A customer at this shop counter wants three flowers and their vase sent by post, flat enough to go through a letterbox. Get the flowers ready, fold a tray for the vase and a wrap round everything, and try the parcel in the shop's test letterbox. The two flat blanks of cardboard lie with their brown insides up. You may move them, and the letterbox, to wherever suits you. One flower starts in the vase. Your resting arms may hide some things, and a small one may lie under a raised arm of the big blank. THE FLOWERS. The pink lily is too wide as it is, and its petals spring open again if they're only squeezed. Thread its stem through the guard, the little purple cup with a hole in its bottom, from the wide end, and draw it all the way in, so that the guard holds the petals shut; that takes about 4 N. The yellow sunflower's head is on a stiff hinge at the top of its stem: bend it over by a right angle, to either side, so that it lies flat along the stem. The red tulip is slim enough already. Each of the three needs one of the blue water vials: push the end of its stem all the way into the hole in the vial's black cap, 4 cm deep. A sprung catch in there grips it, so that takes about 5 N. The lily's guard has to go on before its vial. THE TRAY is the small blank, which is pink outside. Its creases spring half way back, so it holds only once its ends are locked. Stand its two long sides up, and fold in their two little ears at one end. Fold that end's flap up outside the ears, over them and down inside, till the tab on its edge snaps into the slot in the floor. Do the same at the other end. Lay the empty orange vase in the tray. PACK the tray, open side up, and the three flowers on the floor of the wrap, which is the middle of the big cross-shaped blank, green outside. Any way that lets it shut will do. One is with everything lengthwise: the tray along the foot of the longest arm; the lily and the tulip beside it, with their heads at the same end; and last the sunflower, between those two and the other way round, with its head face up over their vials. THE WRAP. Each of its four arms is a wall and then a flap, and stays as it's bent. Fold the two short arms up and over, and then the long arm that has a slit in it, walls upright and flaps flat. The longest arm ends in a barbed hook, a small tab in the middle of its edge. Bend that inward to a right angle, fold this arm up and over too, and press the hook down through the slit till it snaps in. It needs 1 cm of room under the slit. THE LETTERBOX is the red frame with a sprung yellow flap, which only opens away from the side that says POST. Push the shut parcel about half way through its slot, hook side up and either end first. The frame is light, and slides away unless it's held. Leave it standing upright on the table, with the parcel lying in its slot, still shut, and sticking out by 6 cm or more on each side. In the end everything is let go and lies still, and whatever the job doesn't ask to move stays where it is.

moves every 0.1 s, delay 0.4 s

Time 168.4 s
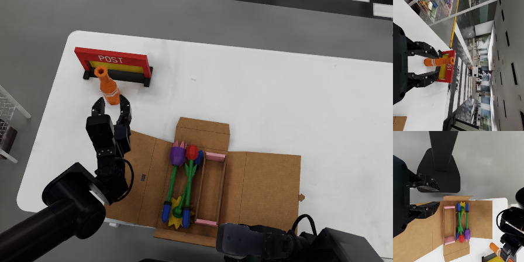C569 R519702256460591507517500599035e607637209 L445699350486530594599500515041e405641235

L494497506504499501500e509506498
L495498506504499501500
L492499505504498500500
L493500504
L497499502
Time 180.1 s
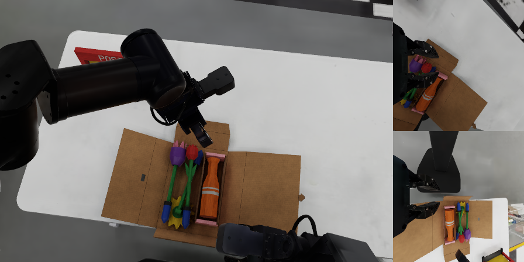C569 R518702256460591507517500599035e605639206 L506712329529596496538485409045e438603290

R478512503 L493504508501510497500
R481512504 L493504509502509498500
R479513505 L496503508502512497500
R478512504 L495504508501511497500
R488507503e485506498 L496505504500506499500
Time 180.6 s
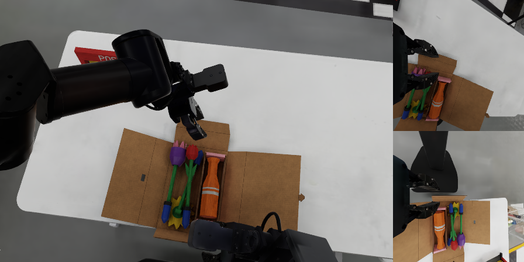C569 R506709258459591507517500599035e593646209 L504713335534594492513487402048e437603290

R490506503e486505496 L497504503501505499500
R489507501 L498503502501506498500
R489506501 L497503503500505499500
R492505501 L497503502500504499500
R492504501 L499503502501504499500
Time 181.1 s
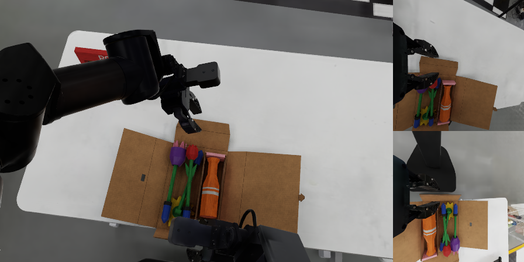C569 R497714260460591507517500599035e584650210 L502714339537592489497490401048e438605289

R493504501 L498503501500504500500
R493504501 L499503501500504499500
R493504501 L499502502500503499500
R494503501 L497503500500502500500
R497501500e494502497 L499502499
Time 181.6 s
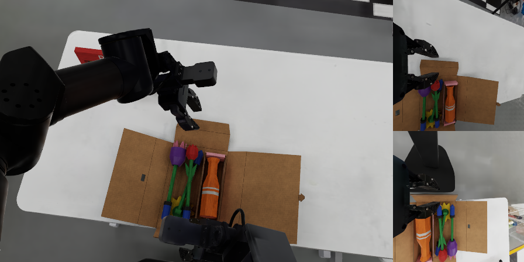C569 R493717261460591507517500599035e579652210 L502714341538591487487491401048e440607289

Re496501496 L500502498
L500502498
L500502498
hold
hold
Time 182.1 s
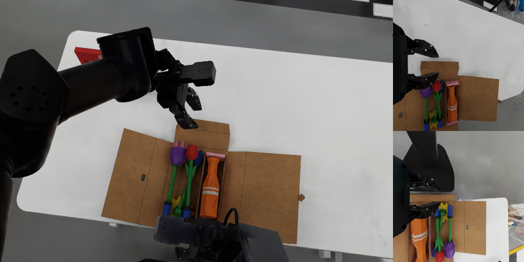C569 R491718262460591507517500599035e577652210 L501714342539591486484492402048e441608288

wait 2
R501501510 L500509497500500500505
R502501520 L500517495500500500505
R503501527 L499522492500500500508
R503501527 L498522493500500500506
R504501518 L497513495500500500495
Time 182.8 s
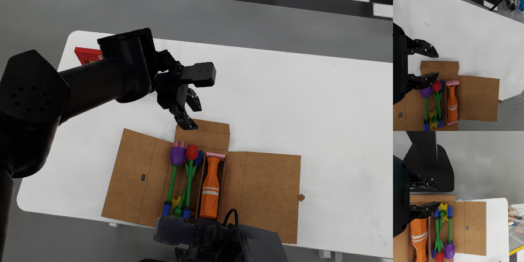C569 R491718262460591506517500599035e577652210 L501715341539591486484492402049e442608288

R504500509 L497503495500500500493
R502500502 L497490495499500500481
R501500502 L497482492499500500484
R501500502 L499480488500500500488
R501500502 L499482484499501500495
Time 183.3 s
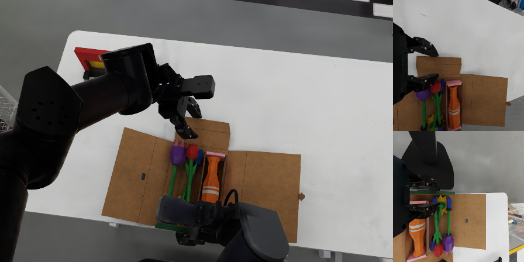C569 R491719271460591506517501599035e575652215 L501723339539591487483493402054e444613286

R501500502 L498485479e473489500
R501500502 L497487477e472491497
L498489472
L497491469
L498497474
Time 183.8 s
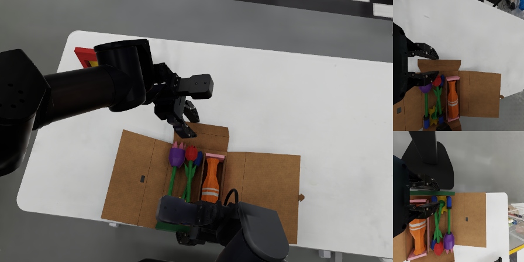C569 R491719271460591506517500599035e575652215 L500716334539591486484492402037e433605288

L499502482
R500490500505500499500 L499504488
R500482500509500498500 L498506489
R497480499509499499500 L498507489
R497491500504499500500 L497507490
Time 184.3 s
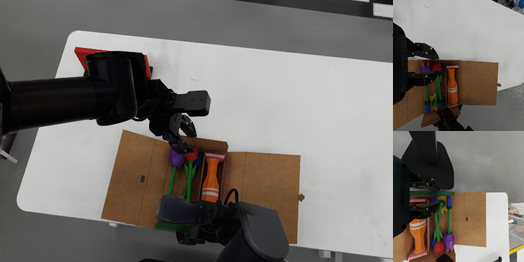C569 R491719271460591507517500599035e576652215 L498712322539591486483493402037e422602286

R499500504 L497507491
R501503505 L497506492
R500503505 L497505493
R500504505 L497504494
R501505506 L497504494
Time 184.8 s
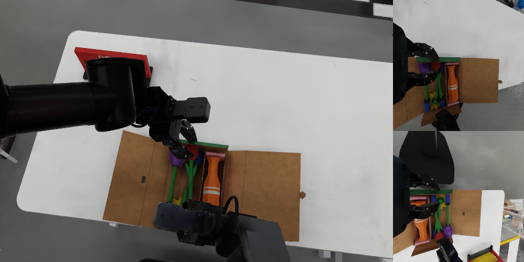C569 R492713273462591517517489598036e577652215 L498714319540591487483493402037e421602286

R501504504 L497504494
R501504504 L498503496
R501505504 L499501499
R501504503
R501502500
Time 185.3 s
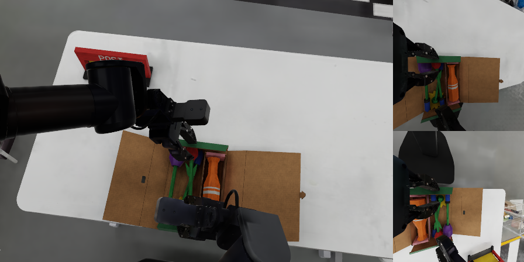C569 R492715275461591516517490598036e576652216 L498715318540591486483492402037e420603285

hold
R499501498
R499501498
R500501498
R500501498
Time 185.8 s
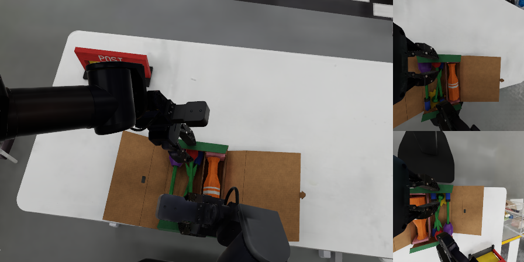C569 R492716277462591517517489598036e577651216 L497715317539591485483492402037e419601285

R499501498
hold
R509480497 L491480502
R518460495 L482460503
R517464502502503505500 L482454506502499497500
R513480504503506510500 L486460503502500494500
R516490501502508511500 L485466498501500494500
R519490501501509511500 L480472498502500494488
R521490502500509510500 L475477497502500493488e465495475
R522491503500509510500 L472482495501499493491e466498472
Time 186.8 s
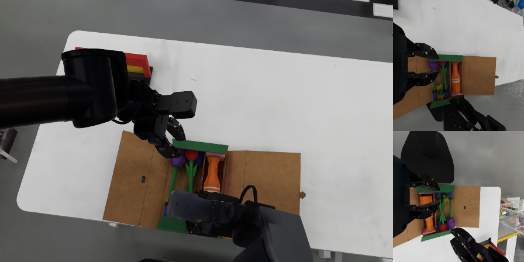C569 R499705277457588519521489597036e583650213 L489702317541590485484491402036e409595281

R522491503499509510500 L472488495501499493488
R525491503498509510500 L471493495502500494490
R526491504498508510500 L468498494501499494493
R528492504497509510500 L469503493501499494490
R529493504496509509500 L467508495501499495491
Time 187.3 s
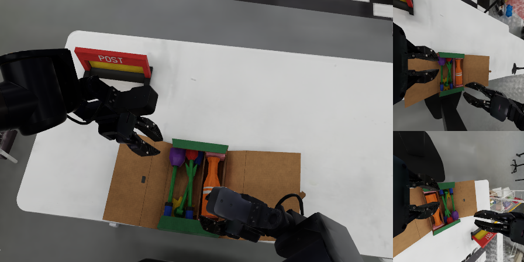C569 R507701278445580526536494593036e589648196 L476693314549586486484493401024e394591271

R529493504496508509500 L468510495500499495494
R529494504496508509495 L469514496501499495490
R531495505494509508495 L470518496501499496491
R530495504493508508500 L471520495501499496500
R530495505493508508500 L474523497501499496500
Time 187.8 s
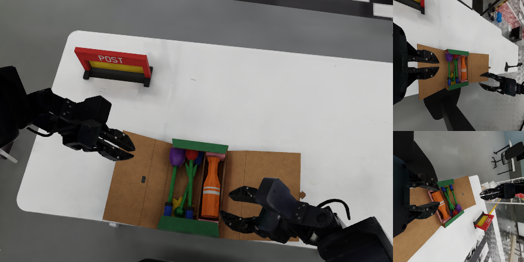C569 R520697279435570529548508587036e591645184 L460694310558581487484496401009e385592260

R530497505492508507500 L476526497501499496500
R529497505492508506500 L478527497501500496500e509525501
R528497506492507505500 L479530498500499496500e514531502
R527498506491507505500 L484531499501499495500
R526498506491507505500 L485532499501499496500
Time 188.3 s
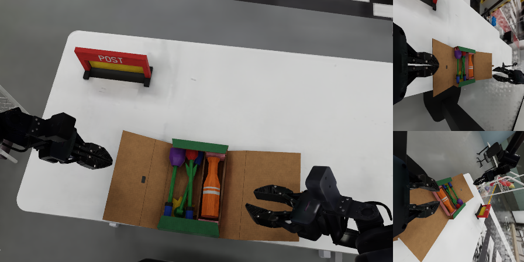C569 R534694281429564530557527578031e590644180 L446704307564576489485498401000e385598257

R529498506488508505500 L489520500
R533499506485510505500 L495506502
R533500508485510503495 L501497505
R530501507485510502495 L502496505
R526502506484510501495 L502496505
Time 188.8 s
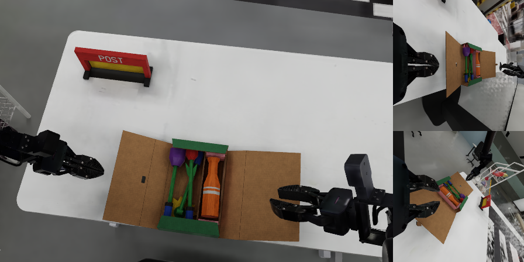C569 R547694282426562528562546563031e591645185 L437720304570571489486499401000e393613259

R523503506484510500500 L503496504
R512500505491505499500 L502497503
R510501504491505499500 L501498502
R512504502487507499500
R512502503490505498500e540472515
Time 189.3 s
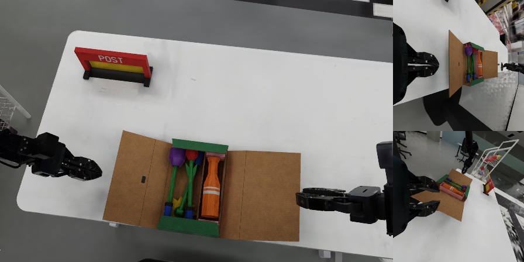C569 R562696284428566522569564534027e596644196 L436720304570571490486499401000e394615259

R514501502489507497500e539470517
R514502502488508496500e532473519
R514503502488508497500e524478519
R511502502491506498500e514485515
R509504502492505497500
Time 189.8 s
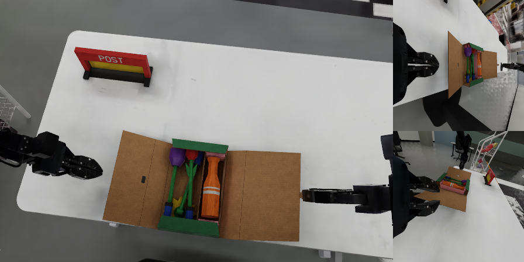C569 R566698285431571517573567516026e606638205 L437720305570571490486499401000e394615259

R504505501491505497500
R504505502491505498500
R504504501493504498500e507491510
R502502500497501499500
R501502499
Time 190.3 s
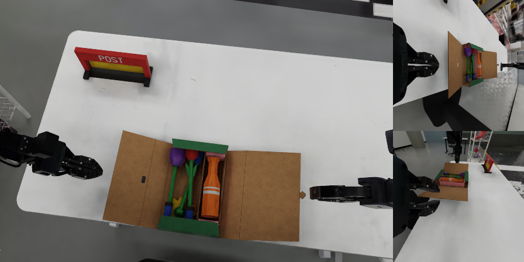C569 R571700285436576512577564497026e613632211 L437720305570571490486500401000e394615259

hold
hold
hold
hold
R494508501
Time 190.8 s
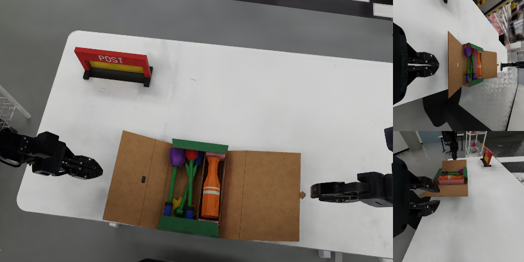C569 R572701286438578509577562489026e614630215 L437720305570571490486500401000e394615259

R487515503
R482518504
R483518504e501498504
R490510502500500500486e506494502
R499505497499499499486
R500500500500500499489
hold
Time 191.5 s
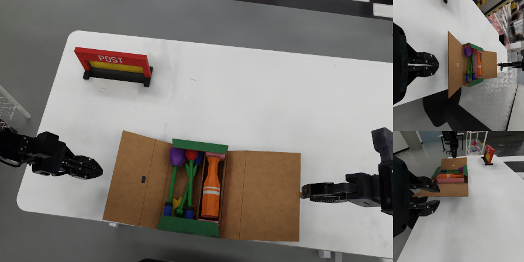C569 R567707287438578509577562489026e612632215 L437720305570571490486500401000e394615259

hold
hold
hold
hold
R500500500500500500488
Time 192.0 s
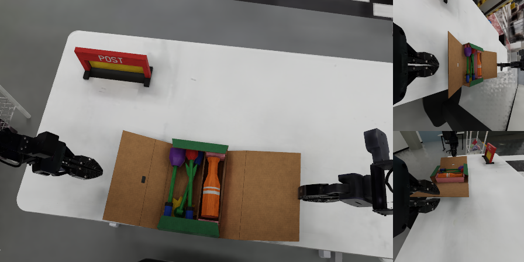C569 R565709287439579508578562489012e613630216 L437720305570571490486500401000e394615259

R500500500500500500488
R500500500500500500494
hold
hold
hold
R499500500499500492499
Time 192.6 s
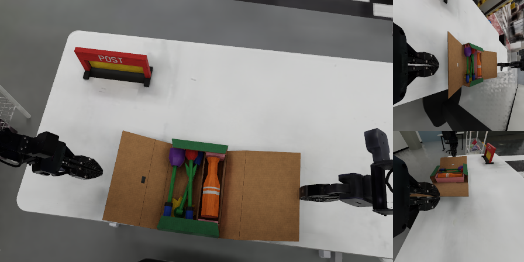C569 R565709287439579508578562489003e613631216 L437720305570571490486500401000e394615259

R499500500498500485499
R496499501498500483499e503496502
R496499501497500483499e505493505
R497499499497499482499
R496499500497499482499
R495499500497499482499
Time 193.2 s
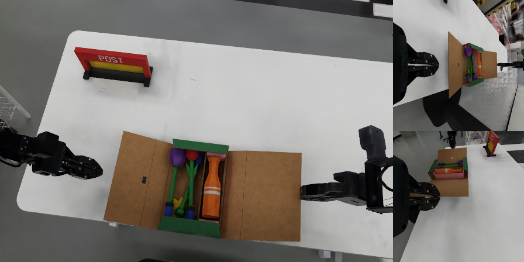C569 R566709287454589507588546487003e612631216 L437720305570571490486500401000e394615259

R494499501498499483499
R494499501498499483499
R494499501498499483499
R494499501497499483499e497494525
R494499501497499482499e510473540
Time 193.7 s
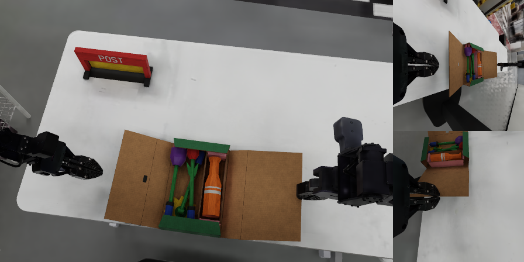C569 R566709287484599502598516485003e612631220 L437720305570571490486500401000e394615259

R497499501498498481499
R499499501498497480499
R500499501497497481514e490454563
R501499502497497481500
R505499504499497487522
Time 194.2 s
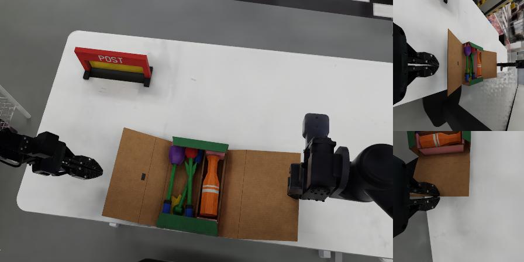C569 R564709287516599497597484484003e609627232 L437720305570571490486500401000e394615259

R506499503501498494515e493481519
R498486502501500499509e498480513
R489470504
R491478505
R497492503e497490507
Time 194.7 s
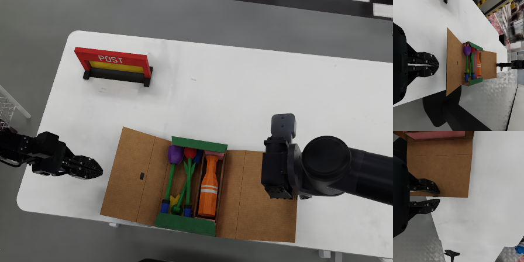C569 R563709287541591493590458487023e605610256 L437720305570571490486500401000e394615259

R501499500e497494505
hold
hold
hold
hold
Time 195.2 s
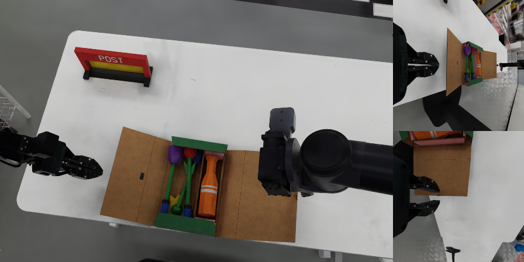C569 R561701288541591494590459487025e605603259 L437720305570571490486500401000e394615260

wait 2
R508492499501495503500 L513507503500502500500
R517484498503489506500 L526513506500503500500
R517487499503492504500 L523511503
R518494497502492504488e517476491 L517494499
R523499495503489506488e521474485 L518480497
R526498497503492503491 L520478498
R523500495502492503483 L522478497
